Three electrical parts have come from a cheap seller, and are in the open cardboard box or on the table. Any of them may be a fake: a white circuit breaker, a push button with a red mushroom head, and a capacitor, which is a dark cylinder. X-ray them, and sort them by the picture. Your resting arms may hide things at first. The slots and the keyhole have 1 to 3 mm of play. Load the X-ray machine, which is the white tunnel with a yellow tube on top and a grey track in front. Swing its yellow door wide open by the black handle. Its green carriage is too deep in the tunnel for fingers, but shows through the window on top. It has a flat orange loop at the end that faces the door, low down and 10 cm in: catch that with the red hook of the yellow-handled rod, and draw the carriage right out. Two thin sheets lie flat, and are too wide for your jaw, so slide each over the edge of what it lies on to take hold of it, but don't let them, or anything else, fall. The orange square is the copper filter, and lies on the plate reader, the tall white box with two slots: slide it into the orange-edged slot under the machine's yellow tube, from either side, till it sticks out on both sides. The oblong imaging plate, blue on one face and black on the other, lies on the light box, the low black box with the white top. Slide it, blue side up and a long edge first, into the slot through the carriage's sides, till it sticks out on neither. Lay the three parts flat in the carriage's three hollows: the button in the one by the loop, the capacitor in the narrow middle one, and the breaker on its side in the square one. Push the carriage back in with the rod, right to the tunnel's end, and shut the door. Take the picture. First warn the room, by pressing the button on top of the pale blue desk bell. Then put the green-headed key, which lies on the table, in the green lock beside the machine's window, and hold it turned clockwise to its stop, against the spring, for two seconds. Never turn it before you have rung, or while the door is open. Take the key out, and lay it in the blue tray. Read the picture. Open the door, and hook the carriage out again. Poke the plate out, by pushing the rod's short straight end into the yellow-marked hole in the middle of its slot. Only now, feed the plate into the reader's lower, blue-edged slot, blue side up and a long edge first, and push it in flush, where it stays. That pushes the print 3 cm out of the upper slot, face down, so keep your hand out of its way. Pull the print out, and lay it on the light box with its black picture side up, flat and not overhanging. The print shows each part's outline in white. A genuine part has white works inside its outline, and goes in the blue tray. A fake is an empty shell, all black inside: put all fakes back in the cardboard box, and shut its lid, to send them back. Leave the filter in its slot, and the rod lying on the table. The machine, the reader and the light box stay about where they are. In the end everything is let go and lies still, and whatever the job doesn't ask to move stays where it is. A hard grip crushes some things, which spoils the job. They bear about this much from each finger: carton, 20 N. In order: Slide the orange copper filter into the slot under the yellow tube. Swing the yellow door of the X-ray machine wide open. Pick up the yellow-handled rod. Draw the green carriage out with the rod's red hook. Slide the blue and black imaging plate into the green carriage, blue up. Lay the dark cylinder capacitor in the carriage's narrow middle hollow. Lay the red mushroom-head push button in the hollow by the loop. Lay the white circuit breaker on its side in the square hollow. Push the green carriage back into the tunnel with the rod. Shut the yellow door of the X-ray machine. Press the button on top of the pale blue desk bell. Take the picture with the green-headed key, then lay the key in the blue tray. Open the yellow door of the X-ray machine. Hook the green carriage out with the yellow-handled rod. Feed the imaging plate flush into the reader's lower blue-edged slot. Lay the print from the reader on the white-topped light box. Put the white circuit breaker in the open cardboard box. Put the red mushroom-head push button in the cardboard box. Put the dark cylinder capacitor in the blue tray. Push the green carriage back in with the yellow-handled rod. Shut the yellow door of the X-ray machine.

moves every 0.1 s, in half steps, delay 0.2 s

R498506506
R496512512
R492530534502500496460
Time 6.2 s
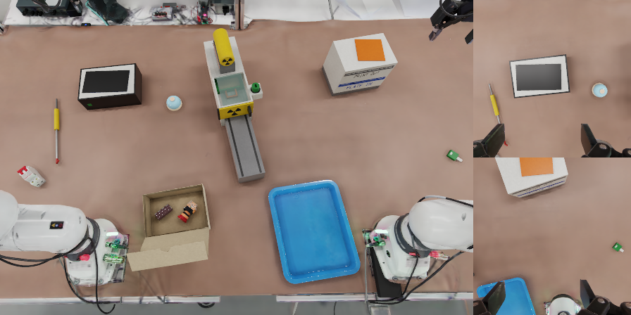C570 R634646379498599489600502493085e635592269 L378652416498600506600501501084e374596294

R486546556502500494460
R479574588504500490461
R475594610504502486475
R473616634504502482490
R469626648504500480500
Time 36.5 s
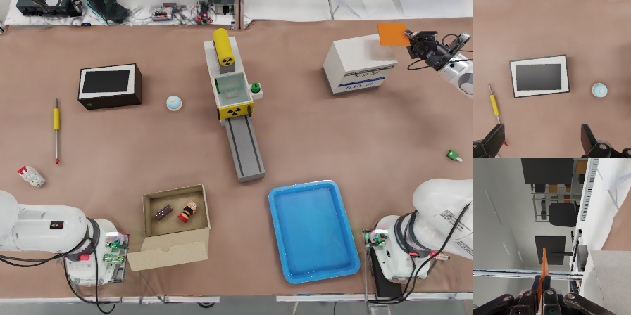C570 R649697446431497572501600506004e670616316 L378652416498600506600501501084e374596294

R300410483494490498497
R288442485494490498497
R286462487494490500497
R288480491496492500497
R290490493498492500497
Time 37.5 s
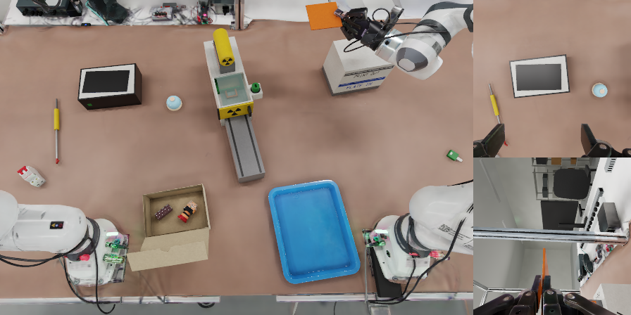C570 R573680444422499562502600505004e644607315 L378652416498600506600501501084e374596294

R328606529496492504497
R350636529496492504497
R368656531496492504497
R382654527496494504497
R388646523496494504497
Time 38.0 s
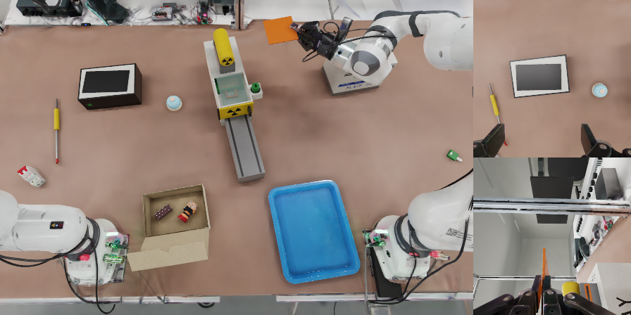C570 R541699443417500556502600503004e637619330 L378652416498600506600501501084e374596294

R392604515
R396566509
R418526508
R440502508
R466488508
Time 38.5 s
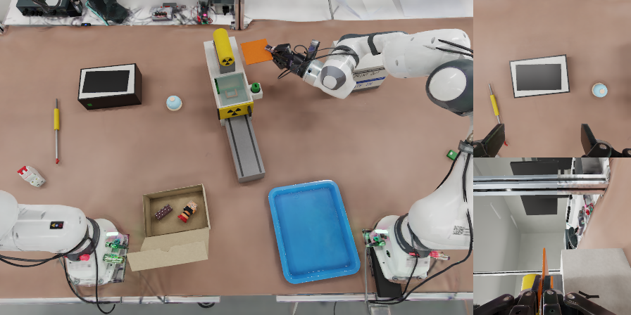C570 R523721443416499554499600500004e631637343 L378652416498600506600501501084e374596294

R484486510
R492488508
R494492506
R494492504
R492492502
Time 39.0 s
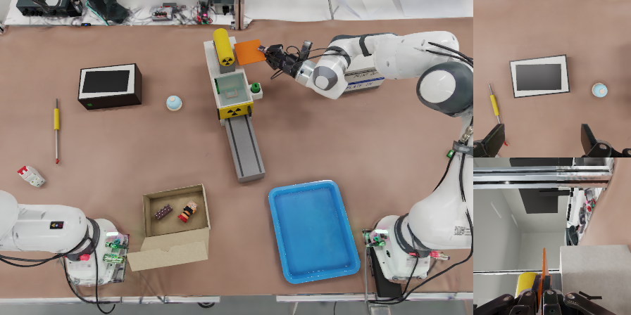C570 R520721444416499554500600501004e628640343 L378652416498600506600501501084e374596294

R492492502
R492494500
R494496498
hold
hold
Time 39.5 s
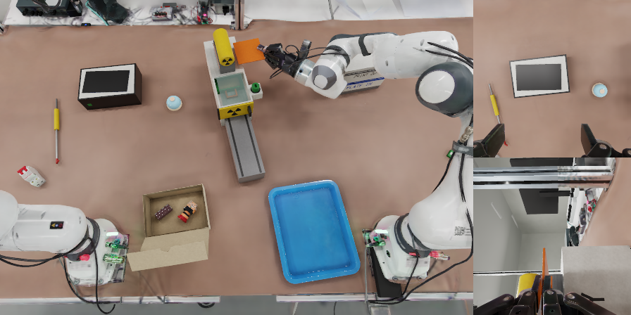C570 R518720445416499554500600501004e627640343 L378652416498600506600501501084e374596294

R504498500
R504498500
R502498498
hold
hold
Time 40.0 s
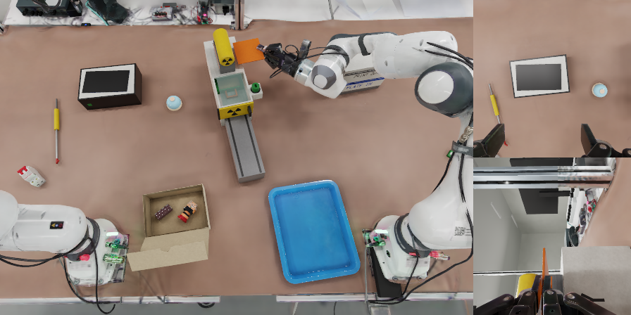C570 R519720445416499554500600501004e627639343 L378652416498600506600501501084e374596294

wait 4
R502500496498502500497
R502500496498506500497
R500500494498508500497
R498500492500510500497
R496498490500512500497
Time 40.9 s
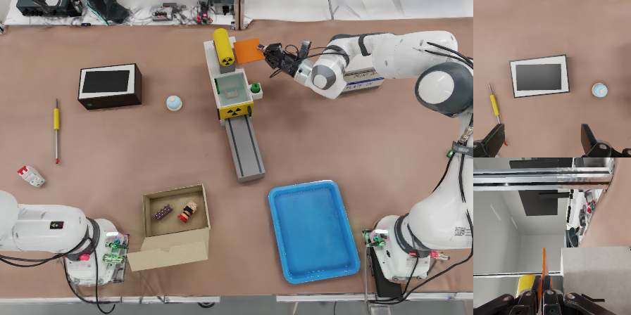C570 R519720445417500556500600500004e626639343 L378652416498600506600501501084e374596294

R492498490500510500497
R490496490502508500497
R488494494
R488494496
R486494496
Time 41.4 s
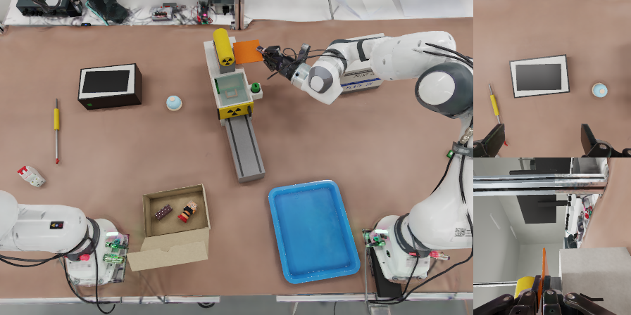C570 R518721443421501561500600499004e625638342 L378652416498600506600501501084e374596294

R486494498
R486494498
R486494500
R484494498
R482494498
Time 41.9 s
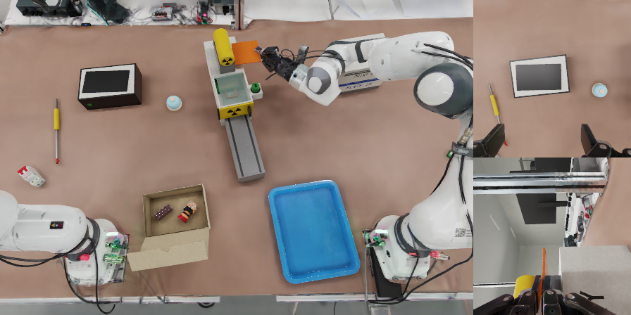C570 R517721443421501562501600499004e625638342 L378652416498600506600501501084e374596294

R482494498
R482494498
R482494498
R482494498
R484494496
R484494492
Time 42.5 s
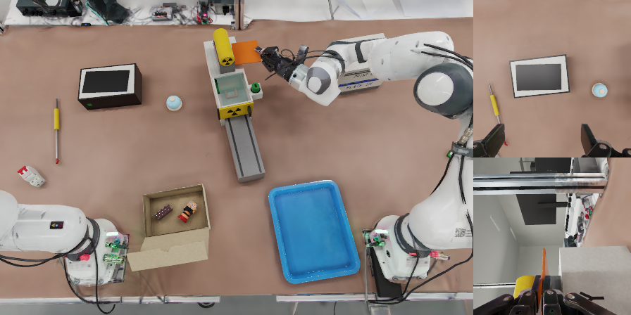C570 R517721443422501562501600500004e625638342 L378652416498600506600501501084e374596294

R486494488
R488496484
R488496482
R490496480
R490496480
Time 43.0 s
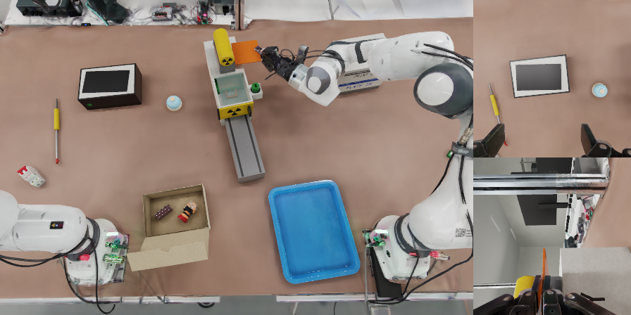C570 R516721443422501563501600500004e625638342 L378652416498600506600501501084e374596294

R490496480
R488496478
R488496478
R486496478e510500502
R484496478e510502502
R480496478
R478498476
R476498476
R472500476
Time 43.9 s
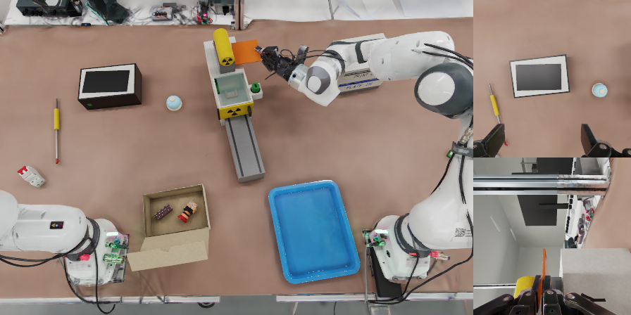C570 R516720443423501563502600501004e625638342 L378652416498600506600501501084e374596294

R472500476
R472500476498496504497
R472500476498496504497
R472500476498494504497
R472500474498494504497
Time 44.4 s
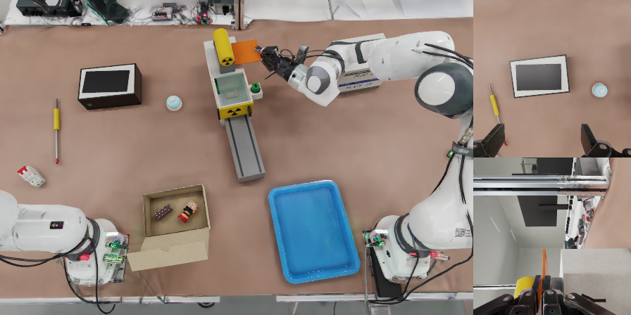C570 R516720443423501564502600501004e625637342 L378652416498600506600501501084e374596294

R472500474498494504497
R472500474498494504497
R472500474498494504497
R472500474498494504497
R472500474498494504497
R472500474498494504497
R472500474498494504497
R472500474498494504497
R472500474498494504497
R472500474498494504497
R474500476498494504497
R474500476498494504497
R478500478
R482500480498496504497
R488500484
R492502486498498504497
R496502490
R502502492498500504497
R506502494498502504497
R510502498
R510500498e524510508
R510500500500504504497e526510508
R506500500
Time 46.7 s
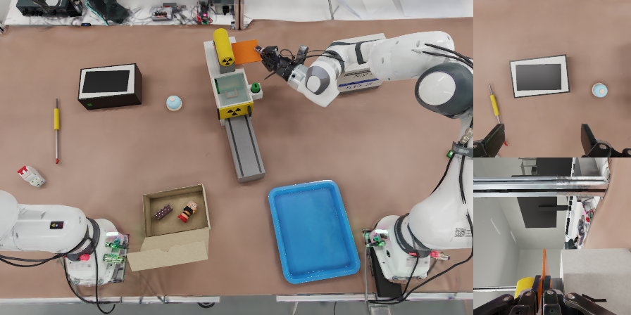C570 R516720443424501564501600500004e625638342 L378652416498600506600501501084e374596294

R502502500
R498504498
R494504498
R490504496
R486504496
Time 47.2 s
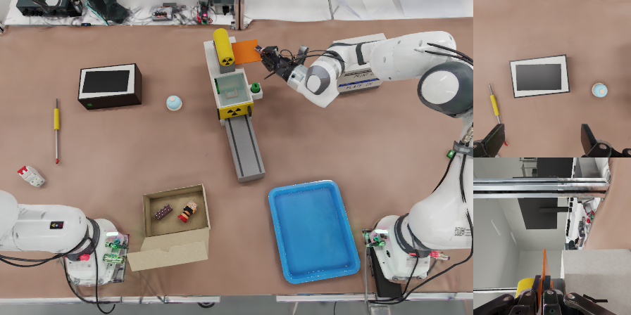C570 R516720443424500566501600500004e626638342 L378652416498600506600501501084e374596294

R486504494
R484504494e514520512
R484504494e514520512
R484504494
R484504494
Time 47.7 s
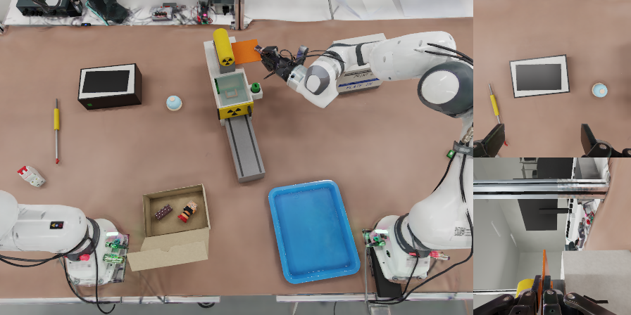C570 R516720443425501566501600501004e626638343 L378652416498600506600501501084e374596294

R484504494
R484504492
R486504490
R486504486
R488504482
R488504480
R490504478
R490504478
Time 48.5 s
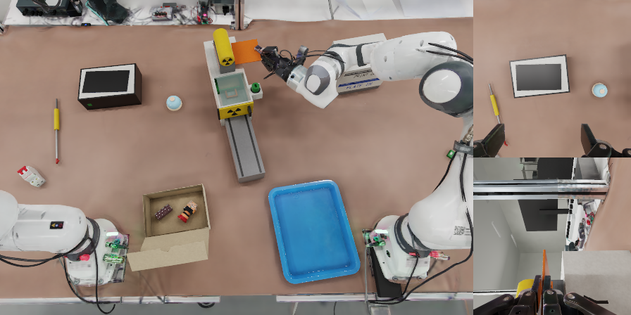C570 R516720443425500567501600501004e627639343 L378652416498600506600501501084e374596294

R490504478e520512508
R488504478e520512508
R488504478
R484506480
R482506480
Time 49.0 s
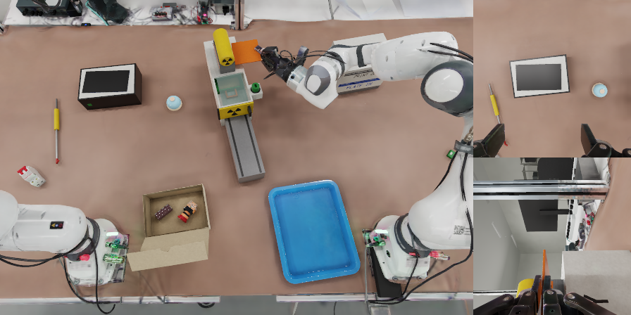C570 R517720443426500567501600501004e628639343 L378652416498600506600501501084e374596294

R478506480
R476506478
R474506478
R472506478
R470506478498496504497e512522510
R470506478498494504497e514522512
R470506478498494504497
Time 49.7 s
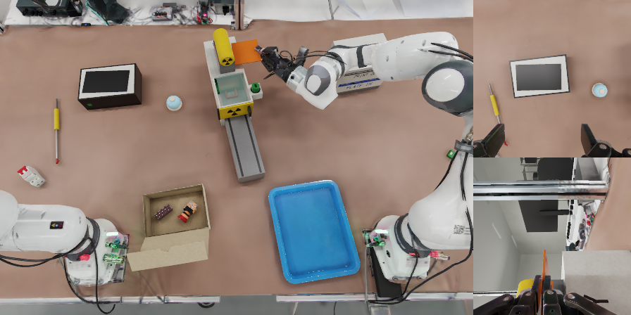C570 R517720443426500567501600501004e629639343 L378652416498600506600501501084e374596294

R470506478498494504497
R470504478500494502497
R470504478500494502497
R470504478500494502497
R470504478498494502497
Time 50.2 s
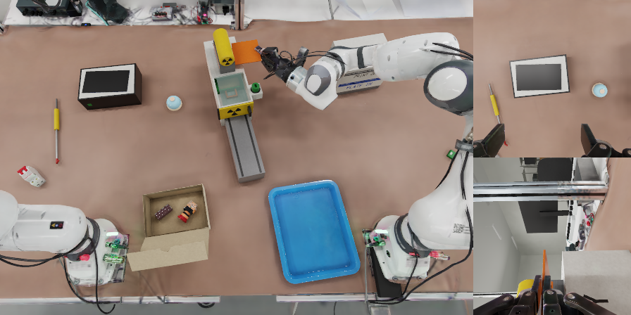C570 R517720443426500568500600500004e630640344 L378652416498600506600501501084e374596294

R470504478498494502497
R470504478498494502497
R470504478498494502497
R470506478498494502497
R470506478498494504497
R470506478498494504497
R470506478498494504497
R470504478498494504497
R472504480498494504497
R476504482498494504497
R480504484498496504497
R486502488
R490502490498498504497
R496502494
R500500496500500504497e524520510
R504500498500502504497e528520510
R508500502
R508500502498502506497
R508500504498502506497
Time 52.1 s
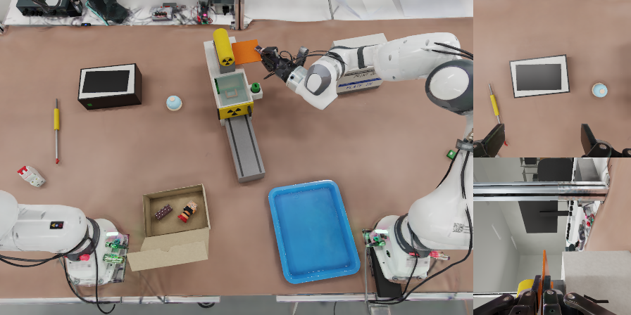C570 R517720443427500568501600501004e631640344 L378652416498600506600501501084e374596294

R504500504
R500500502
R496500502
R492500500e518524510
R488500500e518526512
R486500500
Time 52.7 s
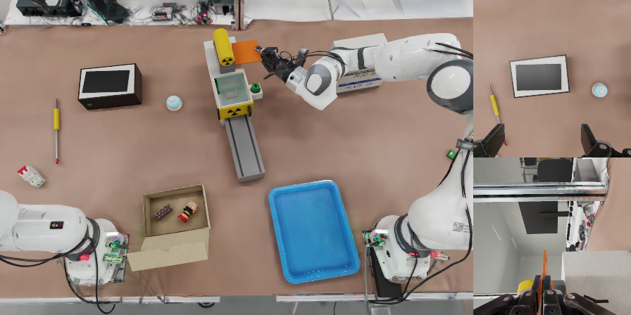C570 R517720443427500568500600500004e632641345 L378652416498600506600501501084e374596294

R484500498
R482500498
R482500498
R484500498
R484500498
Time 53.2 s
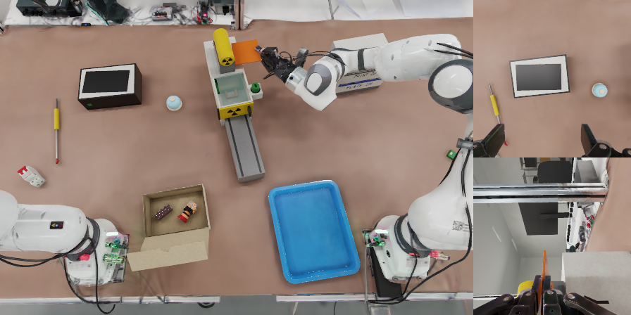C570 R517720443428500569500600500004e634643345 L378652416498600506600501501084e374596294

R484500496
R484500494
R486500492
R486500488e520522510
R488500484e522522510
R488500482
R490500480
R488500480
R488500480
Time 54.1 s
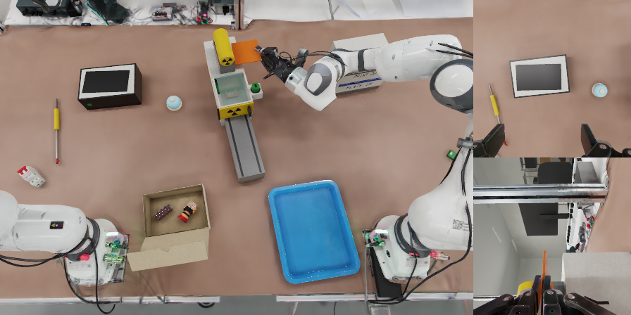C570 R517720443428500570500600500004e635644346 L378652416498600506600501501084e374596294

R488500480
R486500480
R484500480
R482500480e518520508
R480500480e518524508
R476500478
R474500478
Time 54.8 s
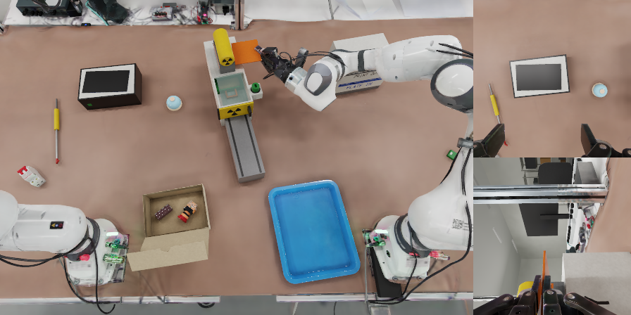C570 R517720443428500570500600501004e635644346 L378652416498600506600501501084e374596294

R472500478
R470500478
R470500478
R470500478e510524508
R470500478e510524508
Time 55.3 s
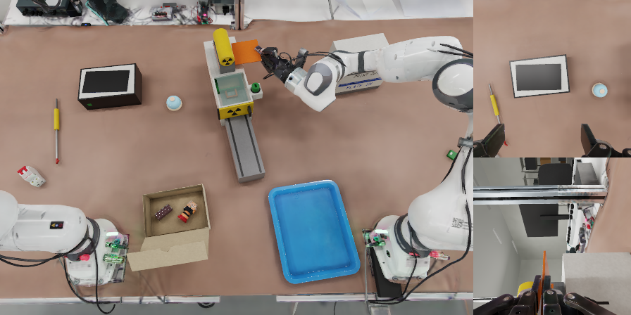C570 R517720443429500570500600500004e637645346 L378652416498600506600501501084e374596294

R470500478
R470500478498496504497
R470500478498496504497
R470500478498496504497
R470500478498494504497
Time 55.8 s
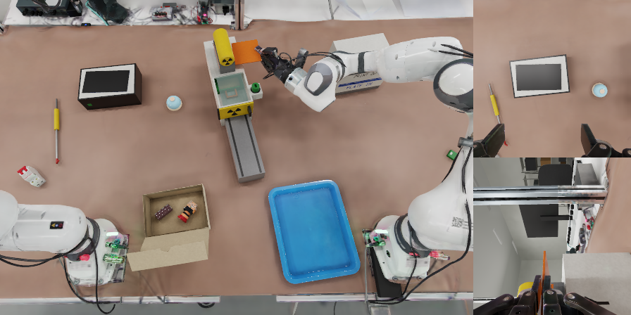C570 R517720443429500571500600500004e637646347 L378652416498600506600501501084e374596294

R470500478500494504497
R470500478500494504497
R470500478500494504497
R470500478500494504497
R470500478498494504497
R470500478498494504497
R472500478498494504497
R472500480498494504497
R476500482498496504497
R480500484498496504497
R486502488498498506497
R490502490e520528508
R496502494e524528508
R500502496500500506497
R504502500
R508500502500502504497
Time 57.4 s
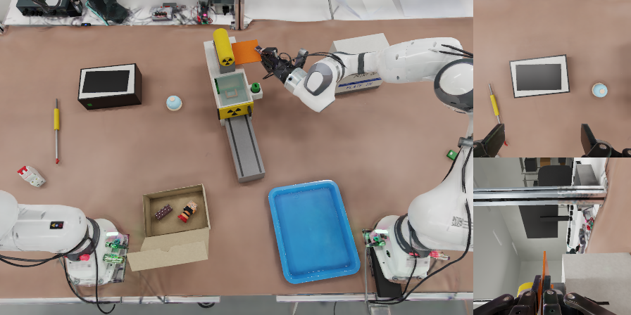C570 R517720443430500571500600500004e638647347 L378652416498600506600501501084e374596294

R508500504
R508500504e526526508
R504500504e524530508
R502502502
R496502502
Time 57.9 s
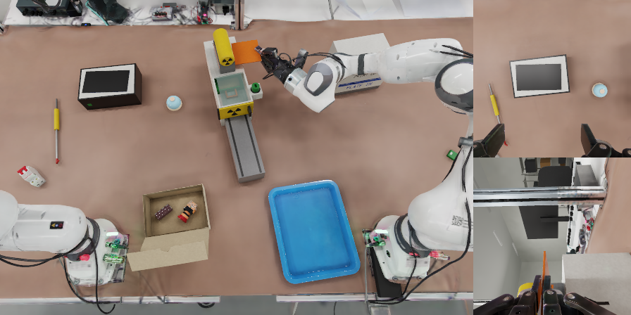C570 R517720443430500572500600500004e639648347 L378652416498600506600501501084e374596294

R492502502
R488502500
R486500500
R484502498e512534510
R484502498e512536510
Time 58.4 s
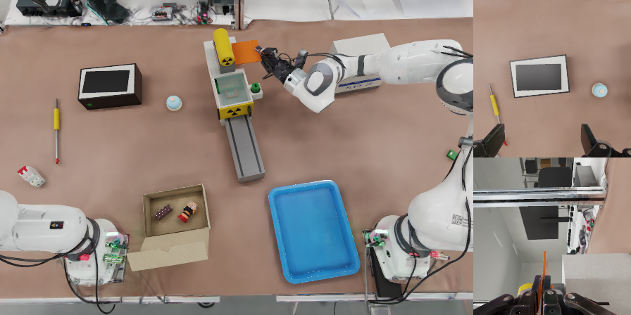C570 R517720443431500572499600500004e640650348 L378652416498600506600501501084e374596294

R484502498
R484502496
R486502494
R486502494
R488502490
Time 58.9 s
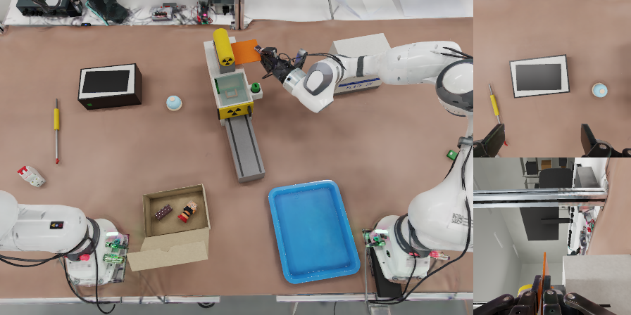C570 R516720444431499573499600500004e641651348 L378652416498600506600501501084e374596294

R488502488
R490502484
R490502480
R492502478
R492502476e526526504
R492502476e526526504
R492502476
R492502476
R490502478
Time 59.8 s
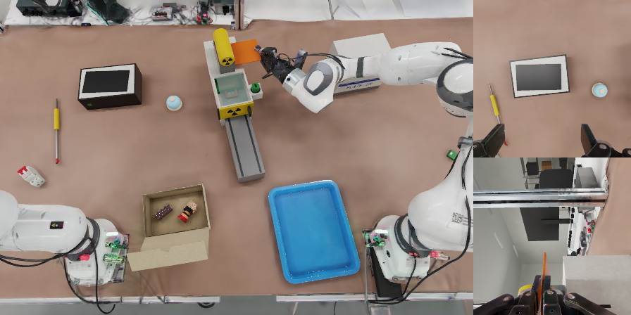C570 R516720444432499573499600501004e642652348 L378652416498600506600501501084e374596294

R488502478
R484502476
R482502476
R478502476e514528506
R476502476e514530506
R474502476
R474504474498496504497
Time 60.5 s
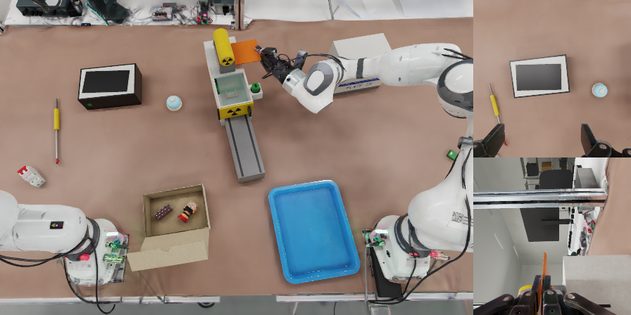C570 R516720444432499573499600501004e643654349 L378652416498600506600501501084e374596294

R472504474498496504497
R472502474498496504497
R472502474
R472502474498496504497
R472502474500494504497
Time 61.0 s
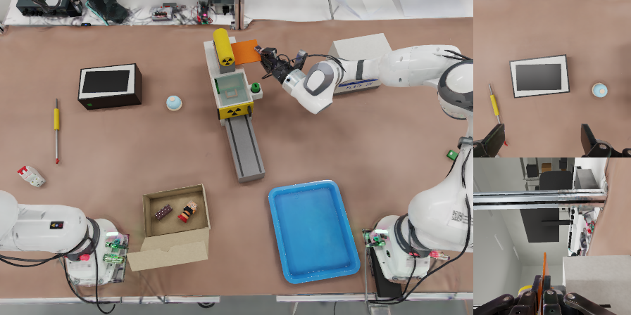C570 R517720444432499574499600500004e644655349 L378652416498600506600501501084e374596294

R472502474500494504497
R472502474500494504497
R472502474500494504497
R472502474500494504497
R472502474500494504497
R472502474500494504497
R472502474500494504497
R472502474500494504497
R472500474500494504497
R474502476
R476502476
R480502478500498504497
R482502482
R488502484500500504497
R492502486500502504497e520532504
R498504490e522534504
R502504492500504504497
R508506494500506506497
R512506498500506504497
